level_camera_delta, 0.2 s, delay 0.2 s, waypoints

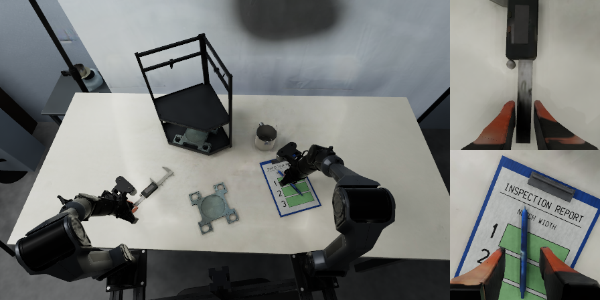R 224 866 412, -17 97 19, 80 2 60, 40. L -356 907 311, 24 93 28, 78 -1 -63, 20. Camera 920, -2 86 52, 100 2 0

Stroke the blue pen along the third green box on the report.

R501508505502499500489 L501500499500499501520
